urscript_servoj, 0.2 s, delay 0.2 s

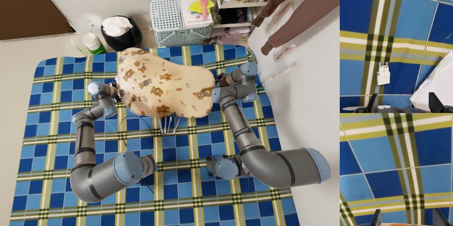R joints -86 -96 -110 -57 108 104, 527 -325 166, 10 31 -95, -98 17 -4, 71. L joints -68 -94 -115 -48 82 -78, 553 349 153, 25 -5 -97, 96 16 24, 71. Camera 153 -23 1144, 23 2 -97, -8 -100 -4
servoj([-1.5043, -1.6721, -1.9271, -0.9893, 1.8779, 1.8101]) # right
rq_move(49) # right
servoj([-1.1794, -1.6444, -2.0151, -0.8334, 1.4335, -1.3589]) # left
rq_move(50) # left

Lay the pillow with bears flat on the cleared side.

servoj([-1.4861, -1.6817, -1.9156, -0.9903, 1.8806, 1.8152]) # right
rq_move(51) # right
servoj([-1.1666, -1.6426, -2.0099, -0.8480, 1.4266, -1.3518]) # left
rq_move(51) # left
